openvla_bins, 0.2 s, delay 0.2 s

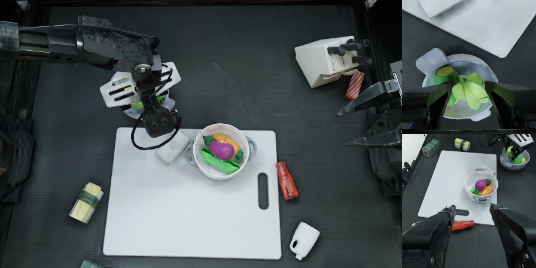R 234 -10 566, -89 25 38, -12 -93 35, 42. L -133 -76 776, -17 25 95, -89 37 -26, 44. Camera 761, 1 -35 -94

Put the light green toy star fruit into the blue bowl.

128 128 128 128 128 128 177 132 126 124 128 131 128 0
